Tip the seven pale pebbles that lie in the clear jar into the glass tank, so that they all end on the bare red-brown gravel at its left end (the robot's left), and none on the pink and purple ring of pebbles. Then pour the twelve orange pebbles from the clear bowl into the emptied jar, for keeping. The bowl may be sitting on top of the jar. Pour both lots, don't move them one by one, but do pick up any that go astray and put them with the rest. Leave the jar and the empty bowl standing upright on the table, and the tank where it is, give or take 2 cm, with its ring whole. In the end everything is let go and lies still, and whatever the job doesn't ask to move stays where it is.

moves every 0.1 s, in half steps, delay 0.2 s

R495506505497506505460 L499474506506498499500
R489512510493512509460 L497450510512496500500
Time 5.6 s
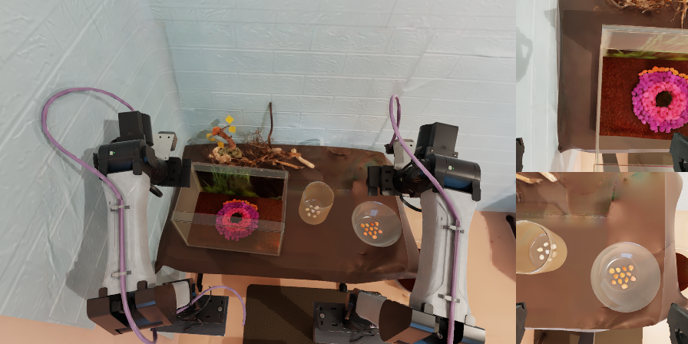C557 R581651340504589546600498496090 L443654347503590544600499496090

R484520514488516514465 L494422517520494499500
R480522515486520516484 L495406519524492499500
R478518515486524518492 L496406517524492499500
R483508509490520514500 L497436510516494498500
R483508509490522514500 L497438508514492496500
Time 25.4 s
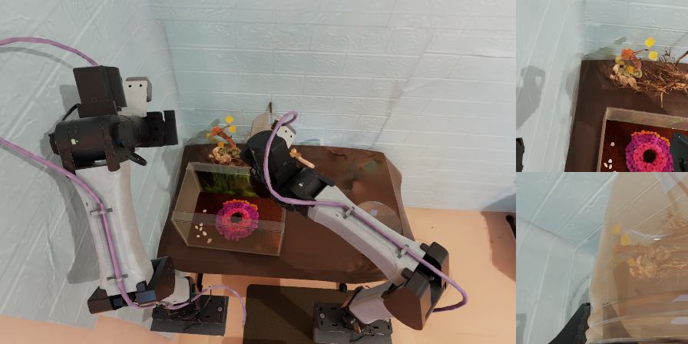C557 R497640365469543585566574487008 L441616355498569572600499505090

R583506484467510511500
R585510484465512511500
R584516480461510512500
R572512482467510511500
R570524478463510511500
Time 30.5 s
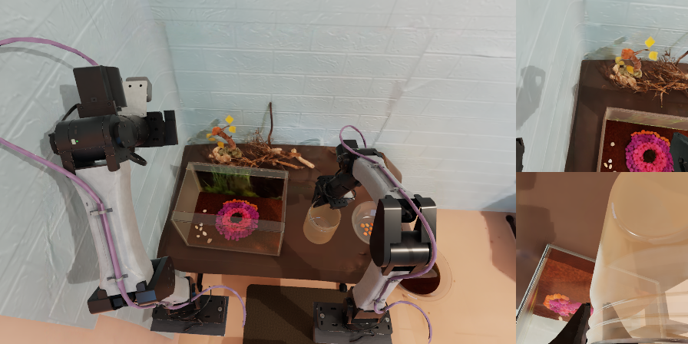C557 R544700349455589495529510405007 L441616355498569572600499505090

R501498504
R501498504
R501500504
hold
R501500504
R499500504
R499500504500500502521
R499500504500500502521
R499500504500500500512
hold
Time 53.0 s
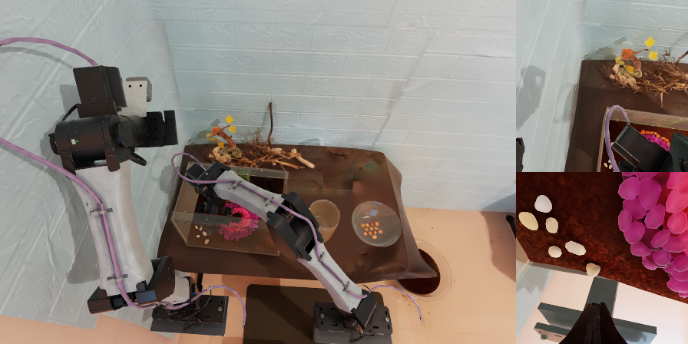C557 R462712328478591465598520491000 L441616355498569572600499505089

R497490508507506521500
R494486511511504521500
R489496510509504517500
R489502510508502511500
R487504510507502509500
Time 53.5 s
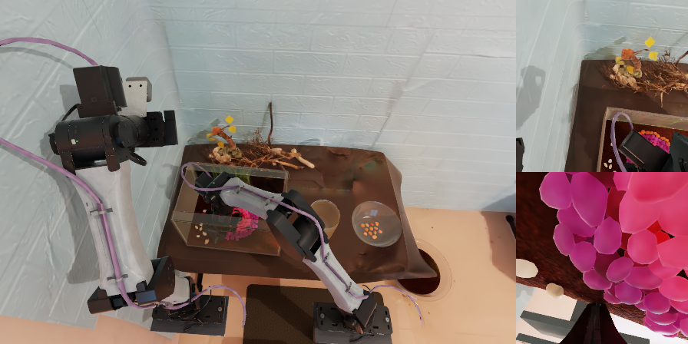C557 R465718325475589462597522489000 L441616355498569572600499505089

R491506509507502505500
R491506507507502503500
R491506507506502501500
R491508507
R489508508
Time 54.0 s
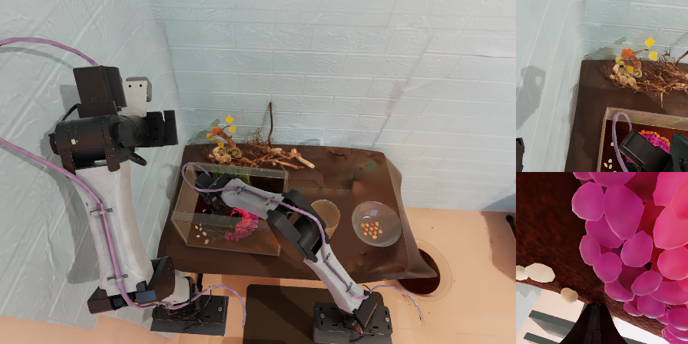C557 R463719326471588463596527489000 L441616355498569572600499505089

R483508509
R479508509
R479508507
R480508505
R484506502
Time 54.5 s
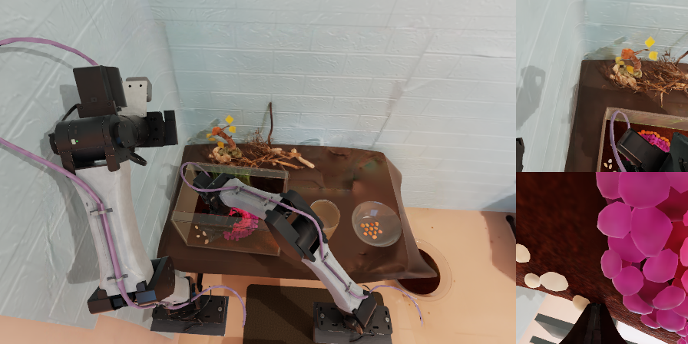C557 R460719327470588464595528488000 L441616355498569572600499505089

R480508503
R478508501
R476506501
R484502502
R490496503
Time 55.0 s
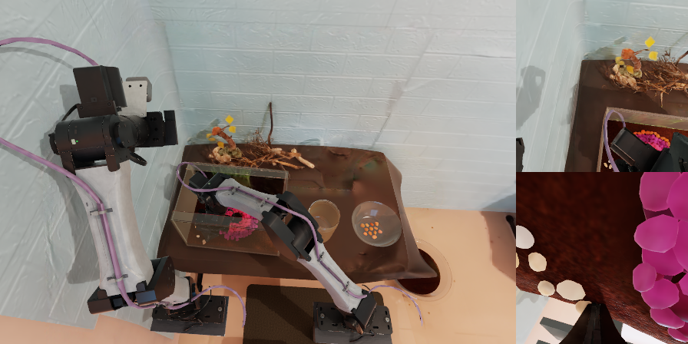C557 R458720327470588464595527488000 L441616355498569572600499505089

R501486504
R509476505
R519466505503500495500
R525456508505500493500
R528446510507496491500
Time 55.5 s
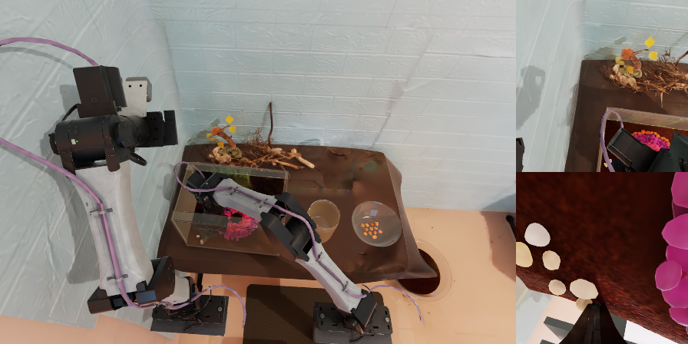C557 R457719327471588464596527488000 L441616355498569572600499505089

R530440514508494489500
R526448514509494493500
R524468511507496493500
R523484507503498493500
R515484508
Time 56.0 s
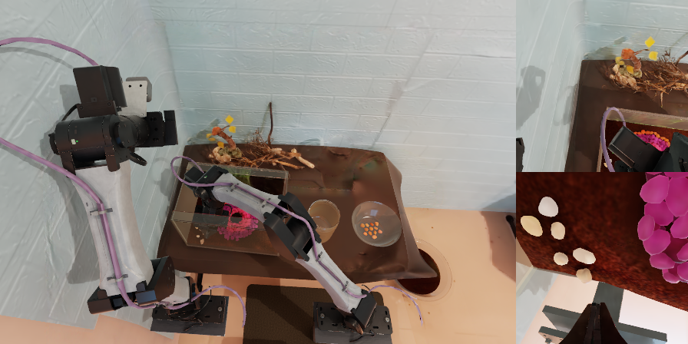C557 R459713327476590464597522490000 L441616355498569572600499505089

R510484511
R508486511506498501500
R505488509
R503486506
R501486504
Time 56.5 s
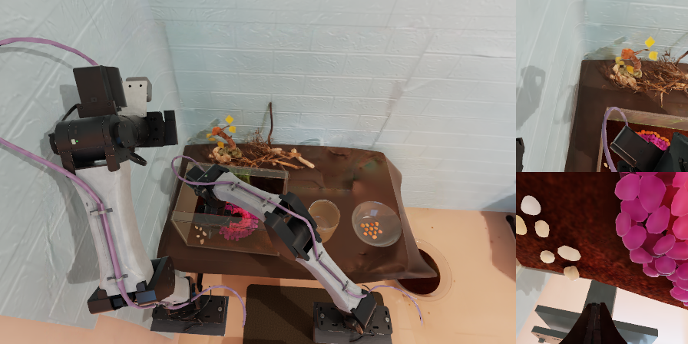C557 R461713328478591464598520491000 L441616355498569572600499505089

R498486500
R498486500
R500490500
R500496500
hold
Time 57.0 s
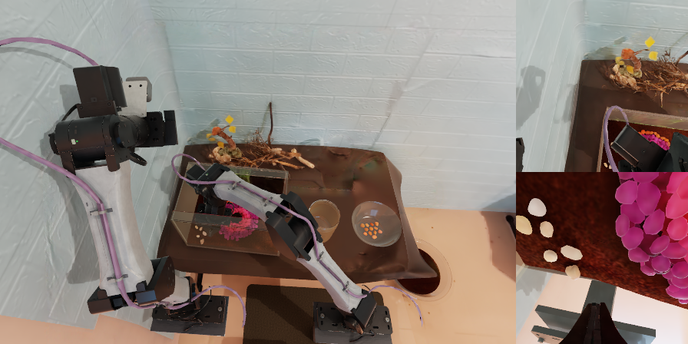C557 R461711328478591465598521492000 L441616355498569572600499505089

R502506498
R502506498
R502506498
R500504498
hold
hold
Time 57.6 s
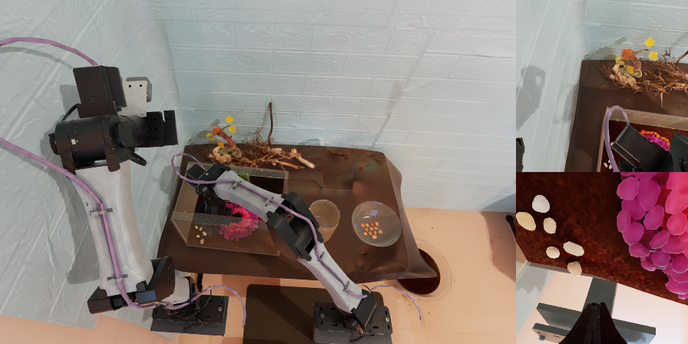C557 R462711328478591466597521492000 L441616355498569572600499505089

R505496503502494502500
R507488509507486503500
R512482512511478506500
R516476516515472508500
R517472520518468510500
R517474518518466510500
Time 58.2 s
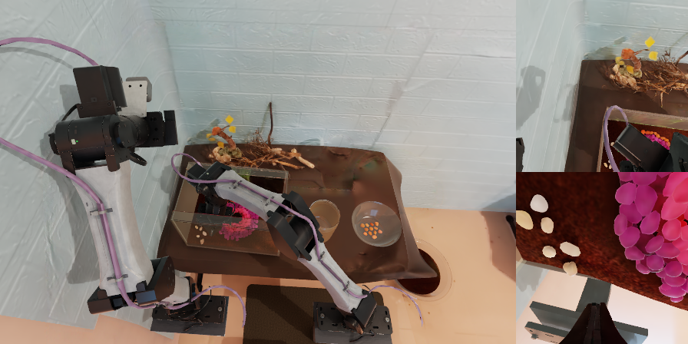C557 R463710329479592466597522498000 L441616355498569572600499505089

R517480518518464510500
R516488516516464510500
R516490514516464510500
R516492514515464508500
R512494514518462510500
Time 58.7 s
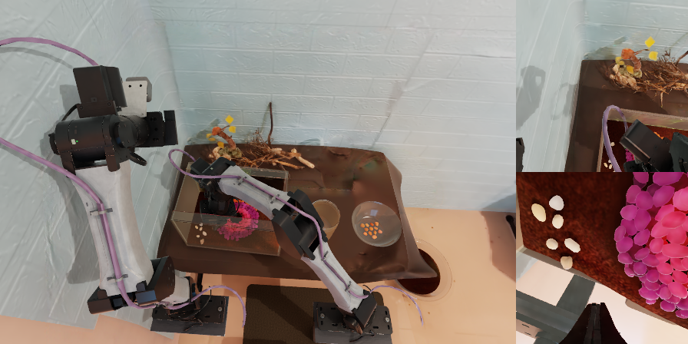C557 R466707332479593470594527520000 L441616355498569572600499505089

R510496513518462510500
R510498513518462510500
R506498515518462512500
R503498518518462512500
R503498520518462512500
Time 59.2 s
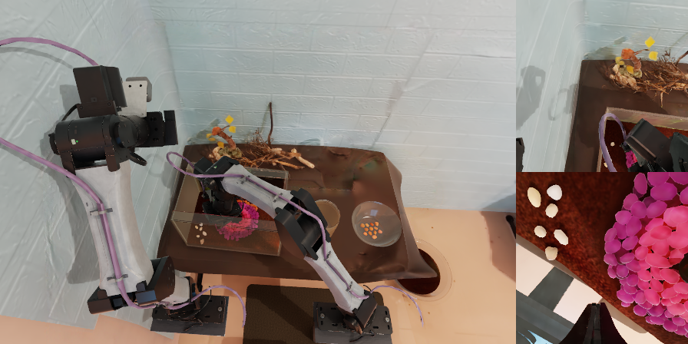C557 R469708333482594473586529541000 L441616355498569572600499505089

R501498520518464512500
R501498518518464512500
R499496518518464514500
R497496519518462514500
R495492519518462514500
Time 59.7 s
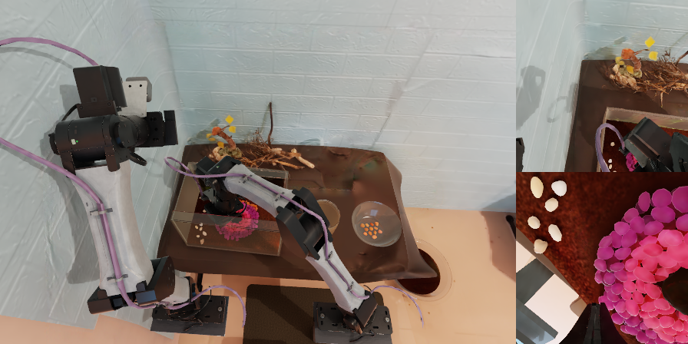C557 R470708335483595476574529561000 L441616355498569572600499505089

R495492521520462513500
R495488521520464513500
R495484521520464513500
R492478525520464515500
R494474525520466515500
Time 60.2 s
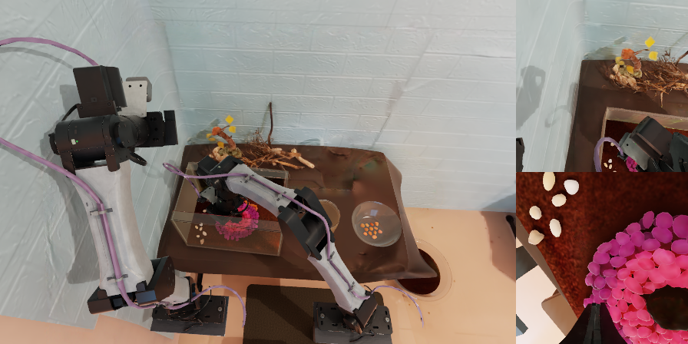C557 R471708337482596480557527578000 L441616355498569572600499505089

R492466527520466515500
R492458527522466515500
R490446526525466517500
R488434526525468519500
R486414526527470522500
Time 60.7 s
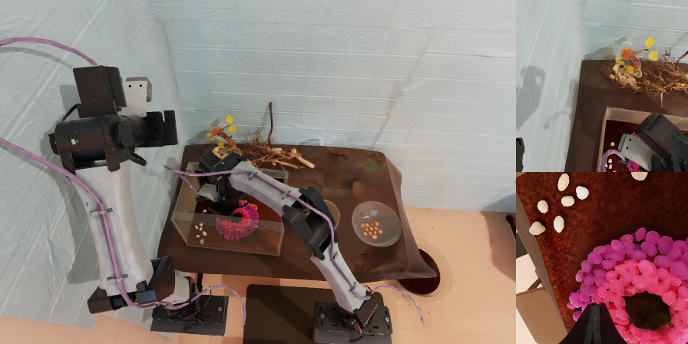C557 R471705340479597485538522590000 L441616355498569572600499505089

R486402526527472522500
R489392522525476523500
R490388518525478523500
R496390513523484521500
R495390509521486521500
